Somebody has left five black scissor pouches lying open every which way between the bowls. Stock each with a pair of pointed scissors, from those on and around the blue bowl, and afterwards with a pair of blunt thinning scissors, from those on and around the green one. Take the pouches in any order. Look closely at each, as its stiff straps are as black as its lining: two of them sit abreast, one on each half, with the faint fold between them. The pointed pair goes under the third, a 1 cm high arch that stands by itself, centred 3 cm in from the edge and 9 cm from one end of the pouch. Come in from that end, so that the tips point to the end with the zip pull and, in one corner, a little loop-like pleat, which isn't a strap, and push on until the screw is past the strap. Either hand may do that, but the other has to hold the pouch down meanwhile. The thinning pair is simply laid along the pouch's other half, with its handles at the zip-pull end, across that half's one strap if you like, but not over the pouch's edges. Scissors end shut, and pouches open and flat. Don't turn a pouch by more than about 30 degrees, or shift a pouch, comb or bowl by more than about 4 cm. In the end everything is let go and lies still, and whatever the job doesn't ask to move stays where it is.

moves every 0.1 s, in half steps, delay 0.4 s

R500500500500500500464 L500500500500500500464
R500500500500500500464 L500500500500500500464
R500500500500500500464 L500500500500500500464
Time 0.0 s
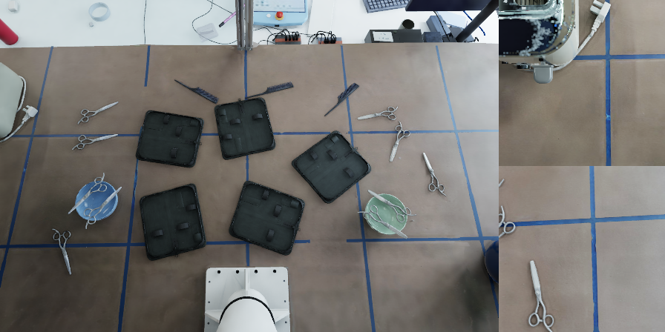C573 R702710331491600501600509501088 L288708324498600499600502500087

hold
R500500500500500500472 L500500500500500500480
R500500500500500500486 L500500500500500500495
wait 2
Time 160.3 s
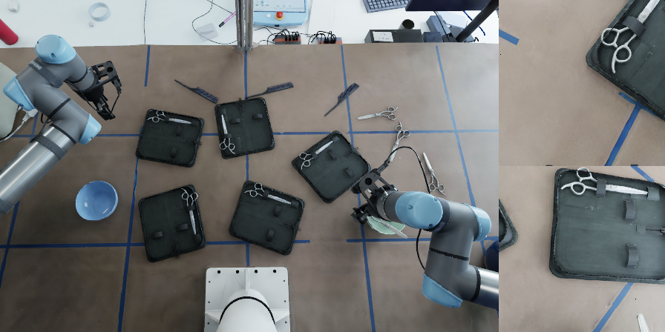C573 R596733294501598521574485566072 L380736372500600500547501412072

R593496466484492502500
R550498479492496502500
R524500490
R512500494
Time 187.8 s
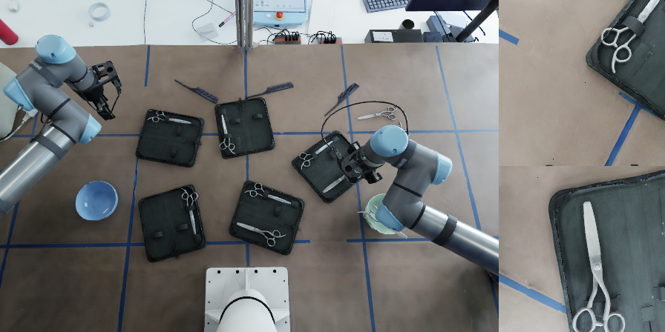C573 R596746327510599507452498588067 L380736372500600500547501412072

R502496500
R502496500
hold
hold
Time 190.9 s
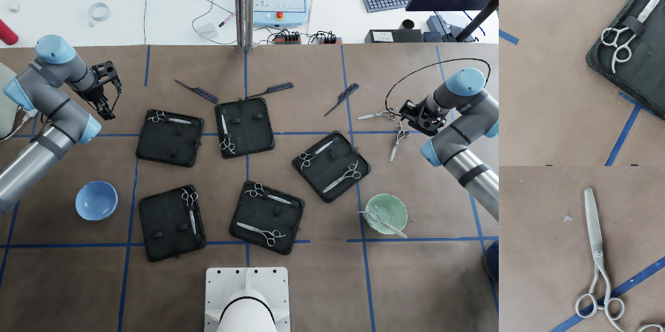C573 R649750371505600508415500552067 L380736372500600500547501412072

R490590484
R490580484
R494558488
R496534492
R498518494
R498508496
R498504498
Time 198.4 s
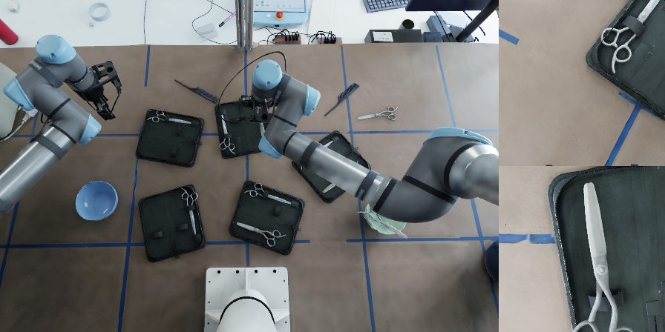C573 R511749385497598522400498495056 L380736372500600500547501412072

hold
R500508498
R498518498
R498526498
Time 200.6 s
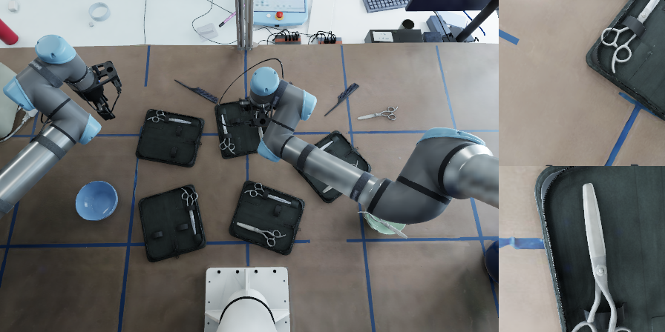C573 R510756385497598522400498494067 L380736372500600500547501412071

R506452502
R506452504
R506452504
R506452504
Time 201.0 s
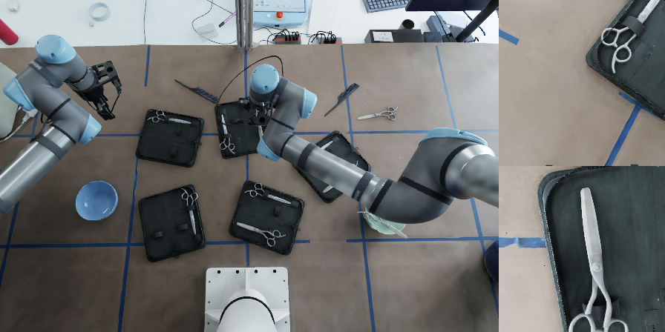C573 R509752385497598522400498494067 L380736372500600500547501412071

R506452502
R504464502
R504474502
R504484502
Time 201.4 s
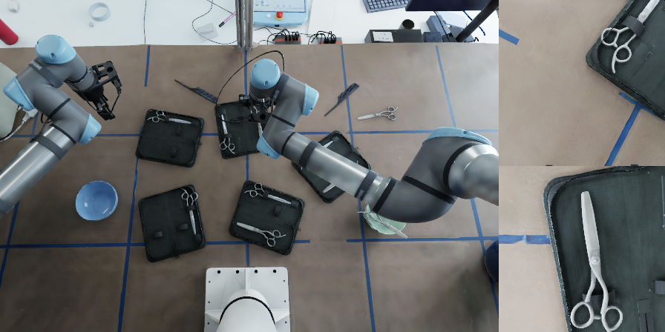C573 R509746385497598522400498494067 L380736372500600500547501412071

R506492502
R506496502
R506498502
R504498502
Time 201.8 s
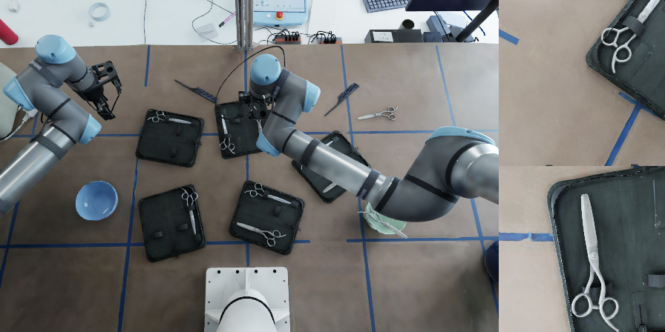C573 R509742385497598522400498494067 L380736372500600500547501412071

hold
hold
hold
hold
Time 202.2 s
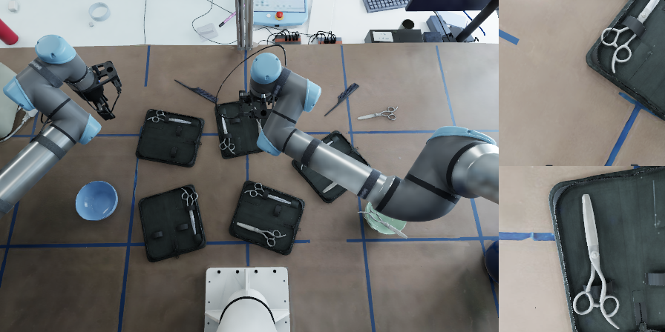C573 R510741385497598522400498494067 L380736372500600500547501412071

hold
R508504504498502502500
R534512513496510504500
R575524528492524508500
R629536545488542512500
R681546560484560516500
R733552569480576520500
R695540556482564518500
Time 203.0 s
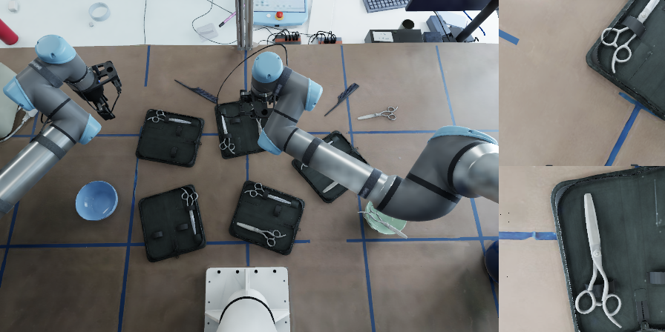C573 R512741386497598521400497497067 L380736372500600500547501412071

R727540553480572520500
R759536547476582522500
R713528536480566518500
R751524529476578520500
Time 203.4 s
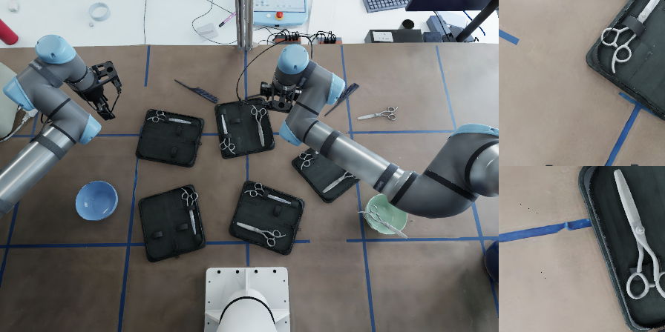C573 R534747393494599515403491522067 L380736372500600500547501412071

R778518516474588525500
R726512509478572520500
R756508497474580523500
R770502481472584525500
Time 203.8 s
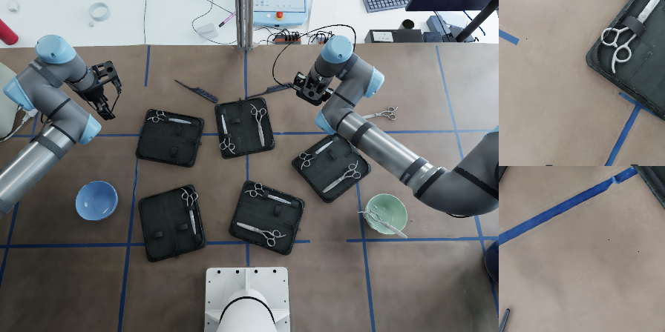C573 R561751399490599509415486550067 L380736372500600500547501412071

R716500480476568518500
R731494465474574521500
R731488451472574521500
R735484439472576523500
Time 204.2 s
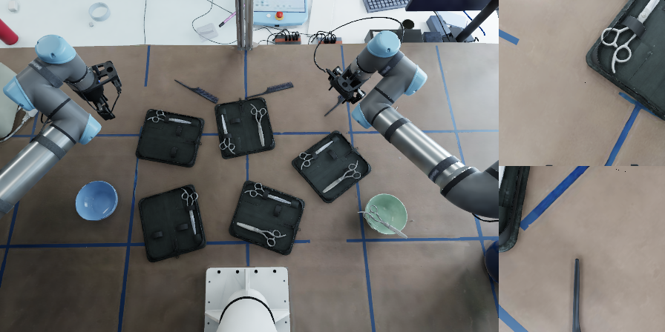C573 R588752400484599504434486574067 L380736372500600500547501412071

R721482434472572523500
R687482436476562518500
R639486447480546514500
R591490464488530510500
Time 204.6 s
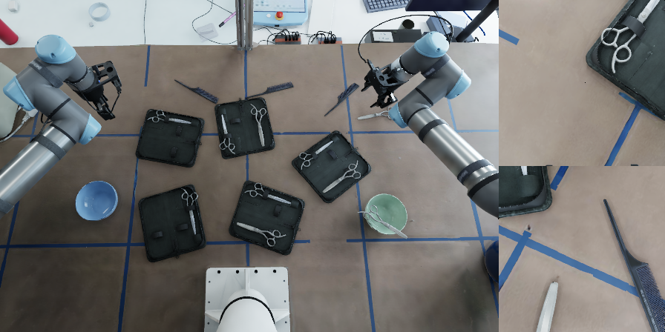C573 R616752396476597500461490592067 L380736372500600500547501412071

R552494479492518506500
R528498489496508502500
R514500494
R506500498
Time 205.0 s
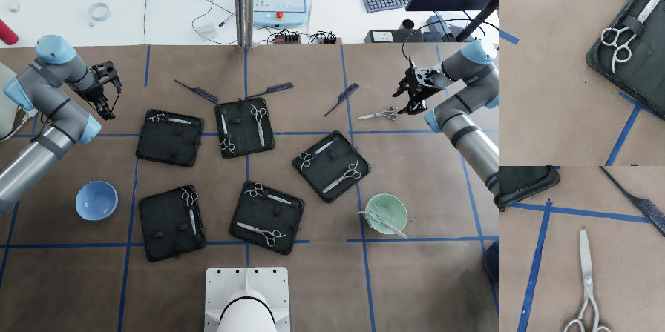C573 R639750389468595498487498599067 L380736372500600500547501412071

hold
hold
hold
hold
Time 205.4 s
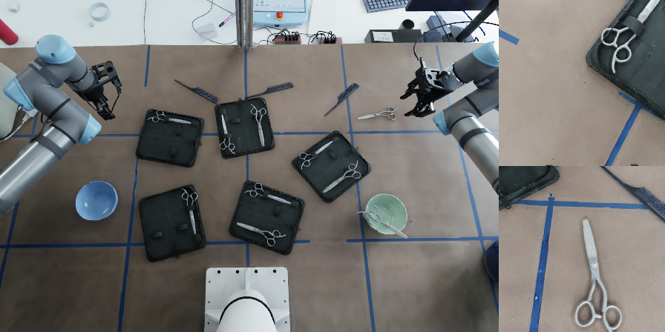C573 R644749387466594497493500600067 L380736372500600500547501412071

R484524500
R458568499
R442590497500498500500
R446580497
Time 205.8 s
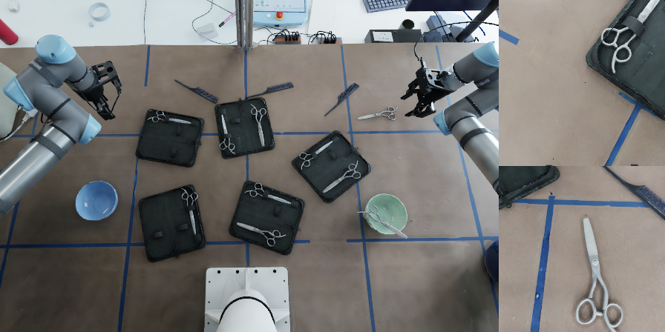C573 R644749387466594497493500600067 L380736372500600500547501412071

R460558497
R476534496
R486518498
R492510498
R494506500
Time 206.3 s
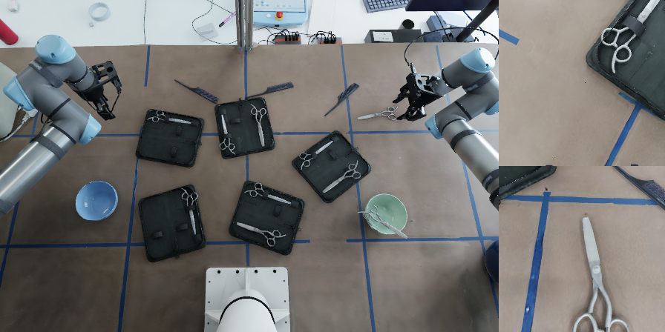C573 R639758387466594497492500600067 L380736372500600500547501412071

R496504500
hold
hold
hold
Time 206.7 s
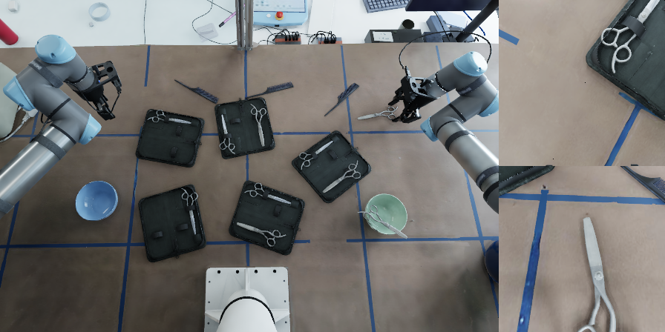C573 R637760387466594497492500600067 L380736372500600500547501412071

hold
hold
R502498500500500500481
R502498500500500500481
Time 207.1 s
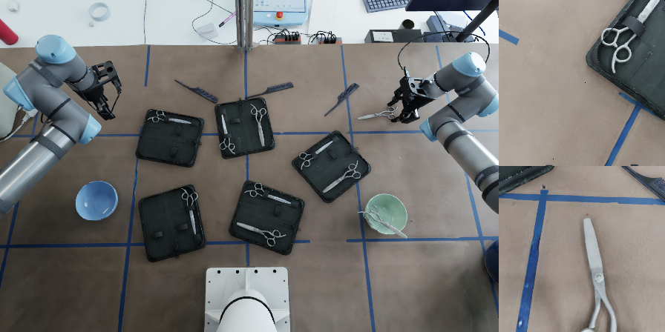C573 R637761387466594497492500600067 L380736372500600500547501412071

R502498500500500500481
hold
R502500500500500500488
R502500500500500500492
R500494500500500502492
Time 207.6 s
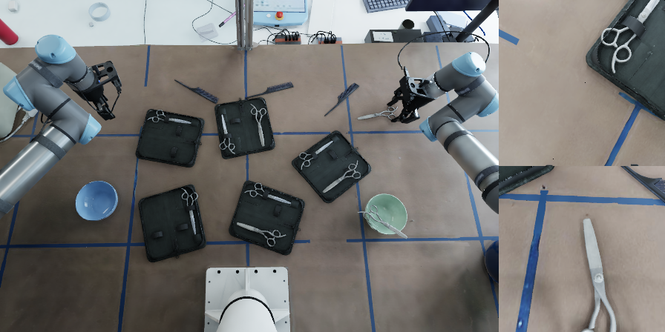C573 R637761387466594497492500600060 L380736372500600500547501412071

R500490500500500500492
R500480500
R500470500
R500462500
R500458500
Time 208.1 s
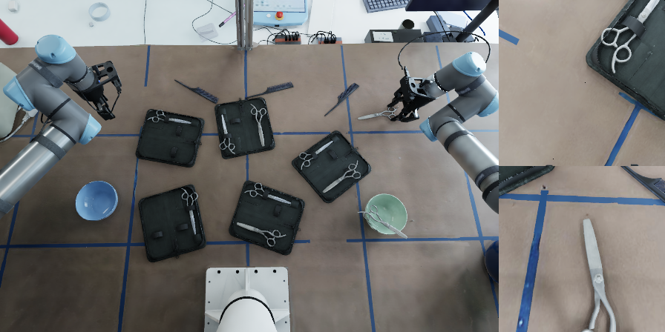C573 R637760387466594497492500600056 L380736372500600500547501412071

R498466500
R498476500
R498486500
R498494500
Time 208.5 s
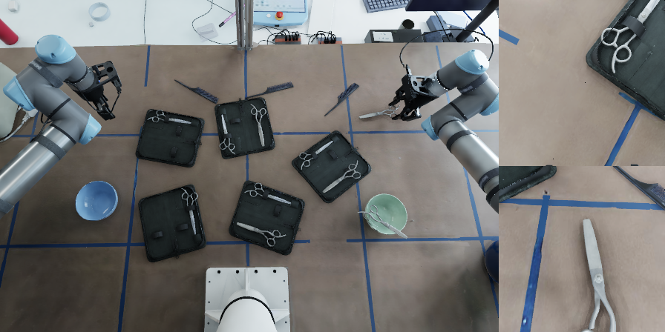C573 R637757387466594497492500600056 L380736372500600500547501412071

hold
hold
hold
hold
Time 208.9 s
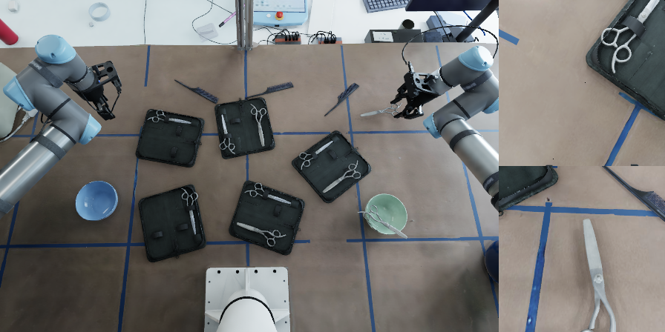C573 R637754387466594497492500600056 L380736372500600500547501412071

R484500502
R436498509500502496490
R364492515500506492490
R278484514502508488490
R202470502502512486490
R246472497502510488490
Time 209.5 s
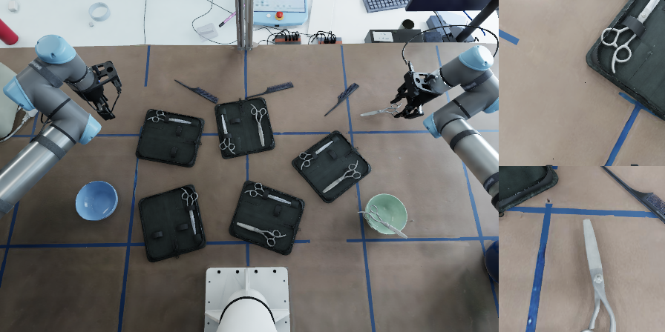C573 R637754387466594497492500600056 L380736372500600500547501412071

R207458472504512488490
R283466472502508490490
R241450445504512490490
R303458452504508494490
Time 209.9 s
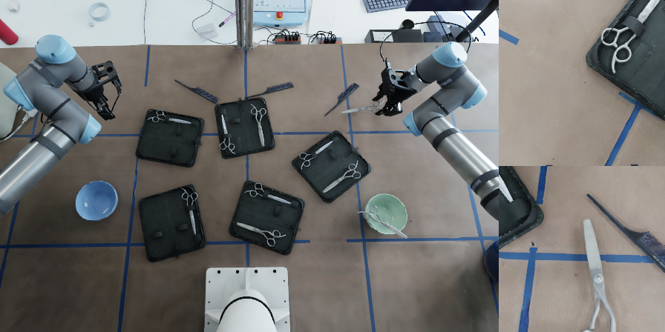C573 R610752388471596498495500600056 L380736372500600500547501412071

R264440425504512494490
R246424401506512494490
R294436414506510496490
R294426400506512496490
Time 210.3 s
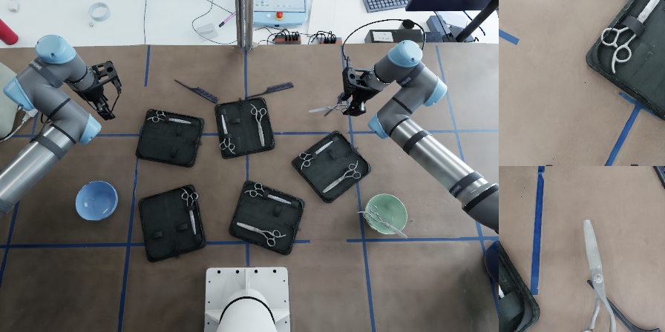C573 R581747384475597501500499600056 L380736372500600500547501412071

R320428402506510498490
R354438413504510498490
R397454436504506500490
R435472459
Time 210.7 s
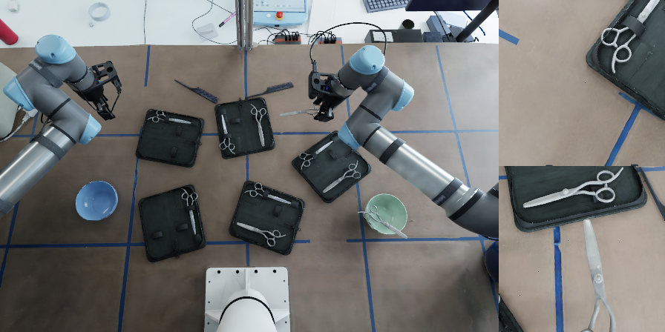C573 R558740376477597504504497600056 L380736372500600500547501412071

R464484477
R480492488
R488496494
R492498496
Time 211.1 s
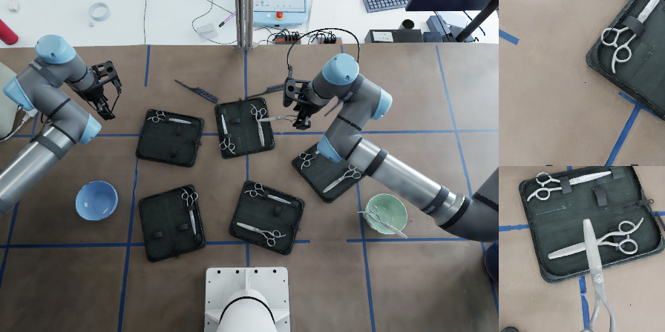C573 R539732365479597507508495600056 L380736372500600500547501412071

R496500498
hold
hold
hold
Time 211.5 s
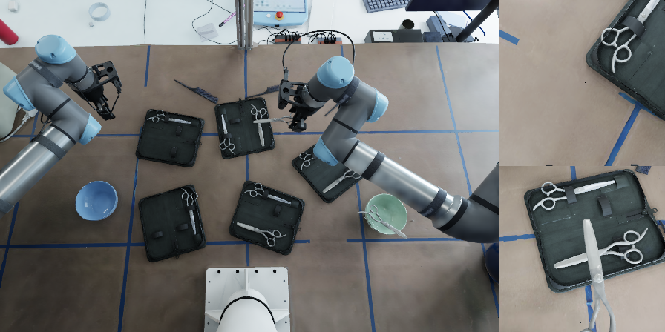C573 R537731364478597507508495600056 L380736372500600500547501412071

hold
R490504502
R462516507500502500490
R418534512502504500490
R366554513502508500490
R312570510504512500490
R262580501506514502490
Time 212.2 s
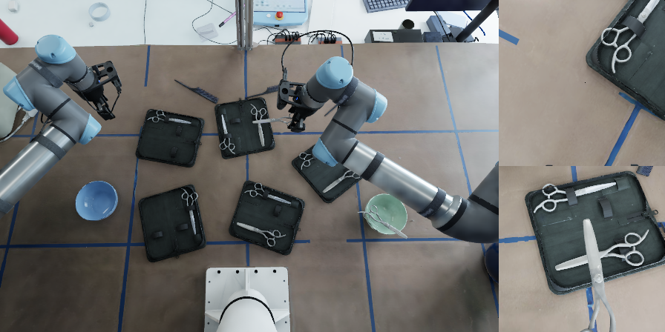C573 R536731364478597507508495600056 L380736372500600500547501412071

R302564496506512502490
R274564481506514504490
R251560463506516506490
R297546464504514506490
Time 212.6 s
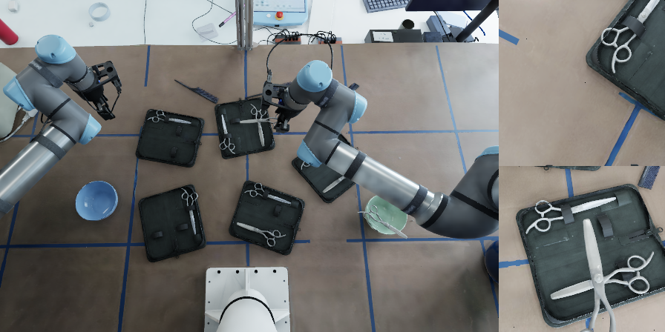C573 R522737365478597509511494599056 L380736372500600500547501412071

R271540447506514508490
R256532427506516510490
R307522438504512508490
R292514420504514510490
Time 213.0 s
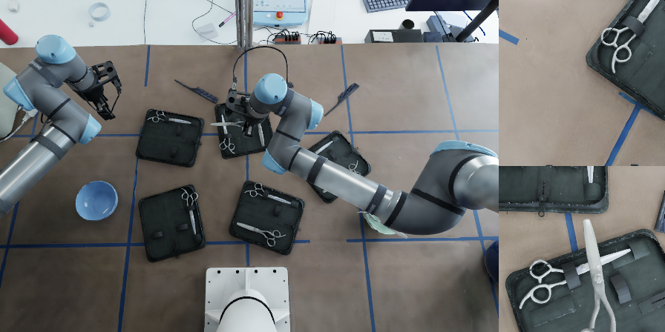C573 R491746363477597513518491598056 L380736372500600500547501412071

R296506412504514510490
R300500404502516510490
R320494408502514510490
R362492423502512508490
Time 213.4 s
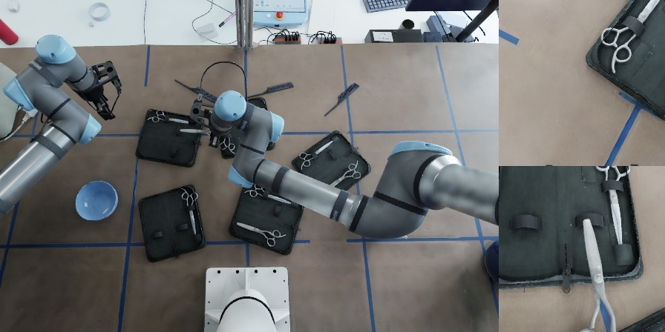C573 R465750356475595516524490597056 L380736372500600500547501412071

R409494448502508506490
R447496469500504504490
R474498485
R488498492
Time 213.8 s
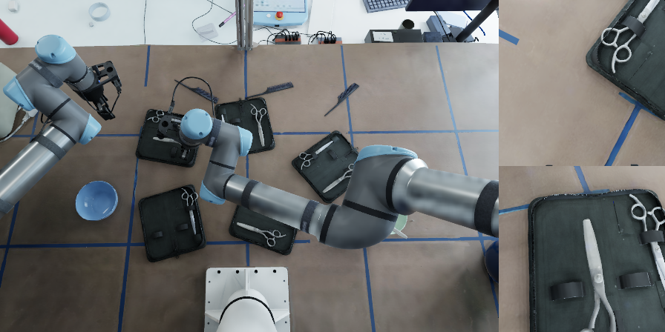C573 R444750346472594519529490595056 L380736372500600500547501412071

R494500496
hold
hold
hold
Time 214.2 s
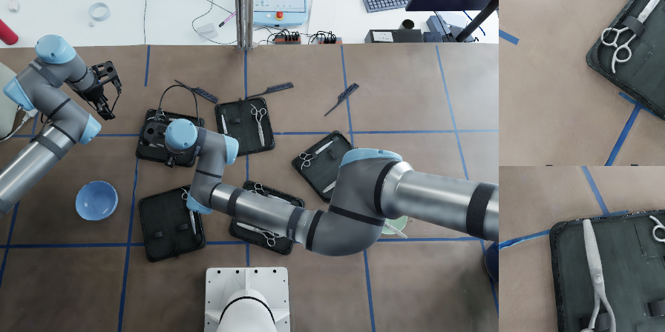C573 R436749341471594520532490594056 L380736372500600500547501412071

hold
hold
R498508502
R494514504
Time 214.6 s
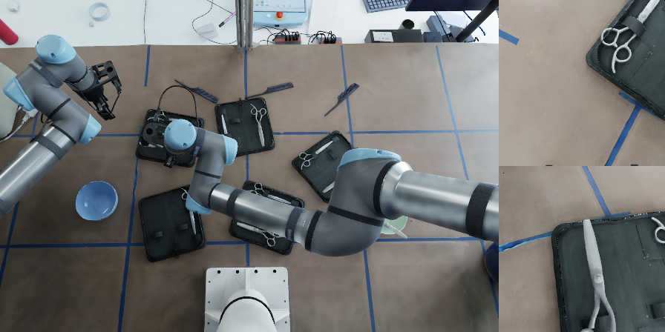C573 R435749341471594520532490594056 L380736372500600500547501412071

R492522504
R492528504
R494524504
R496522502
R498522502
R500520502
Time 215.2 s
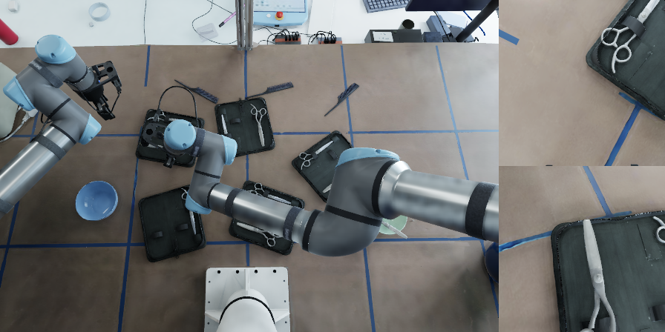C573 R434751341471594519532490594056 L380736372500600500547501412071

R500518502
R500512500
R500508500
R500504500502498500514
